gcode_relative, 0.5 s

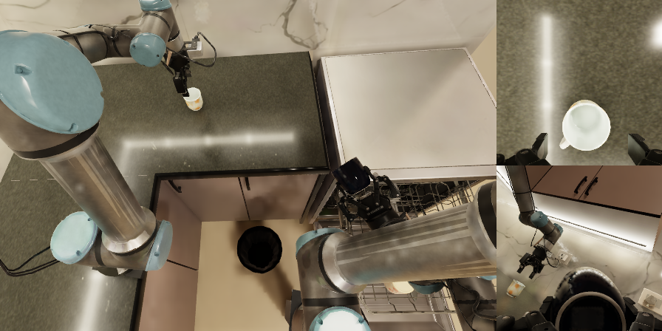R 367 -274 1026, 59 76 29, 58 -64 50, 74. L 577 319 968, 0 0 -100, -94 -34 0, 88. Camera 33 -155 1662, 40 21 -89, 33 -94 -7

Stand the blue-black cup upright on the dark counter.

T1 G91 G1 X0.3 Y-0.5 Z0.2 A-0.1 B0.0 C0.2 S33.7
T2 G91 G1 X0.0 Y0.0 Z0.0 A0.0 B0.0 C0.0 S87.6
